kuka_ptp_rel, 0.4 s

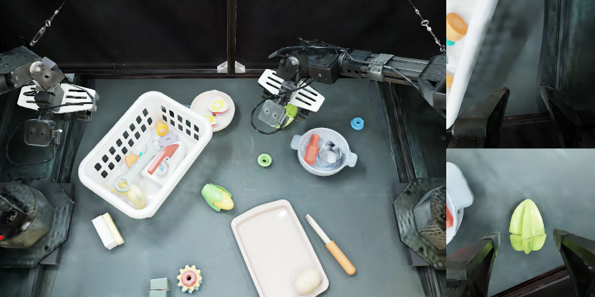R joints -40 21 7 1 61 -96, 273 -136 57, 1 0 -100, 55 84 1, 61. L joints 57 -22 41 3 68 149, 206 347 137, 6 1 -100, 6 100 1, 35. Camera -222 7 851, 44 1 -90, 1 -100 -1

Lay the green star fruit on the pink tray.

R: PTP_REL {A1 0.07, A2 1.39, A3 0.78, A4 0.00, A5 -2.17, A6 0.05}
R: GRIP(61.4)
L: GRIP(35.9)
